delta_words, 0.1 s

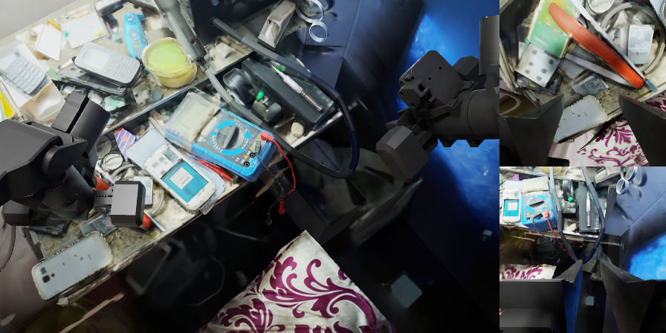R 209 621 327, -40 83 39, 70 1 71, 21. L -242 732 219, -2 100 0, 100 2 -1, 67. Camera 785, 0 92 38, 100 0 0

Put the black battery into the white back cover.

R close 1 L down 3 tipaway 0 open 1
